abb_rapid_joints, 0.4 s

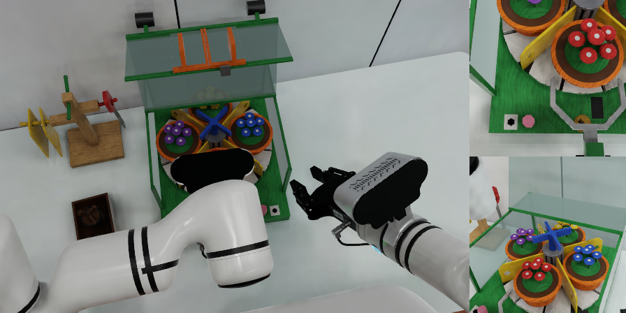R joints 14 83 -156 -128 -19 58 72, 330 -122 158, 70 31 -64, 41 -91 0, 32. L joints -60 -118 141 87 -35 -88 -86, 295 6 75, 28 -3 -96, -5 -100 1, 18. Camera 103 35 782, 42 -8 -90, -19 -98 0
T_ROB_R: MoveAbsJ [14.2,83.3,-156.3,-127.7,-18.8,58.3,72.3], vmax, fine, tool0;
T_ROB_R: g_MoveTo 31.7;
T_ROB_L: MoveAbsJ [-60.5,-117.7,140.9,87.1,-35.2,-88.4,-86.0], vmax, fine, tool0;
T_ROB_L: g_MoveTo 17.6;

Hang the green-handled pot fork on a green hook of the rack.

T_ROB_L: MoveAbsJ [-64.1,-111.6,144.6,99.7,-38.7,-94.1,-83.2], vmax, fine, tool0;
T_ROB_L: g_MoveTo 0.0;
